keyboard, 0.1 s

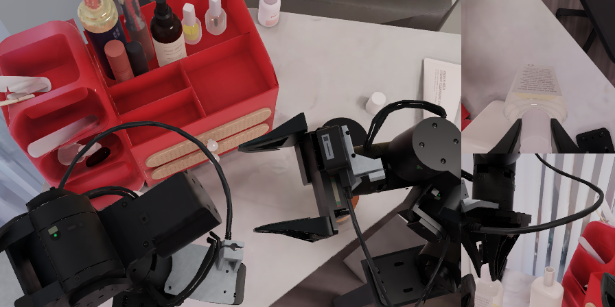R 31 573 172, -97 -12 -20, -19 -10 98, 92. L -65 635 85, 24 97 4, -9 6 -99, 20. Camera 829, 0 94 35, 100 0 0

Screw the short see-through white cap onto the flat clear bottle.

R> s1 L> d1 f5 s5 j1 x20
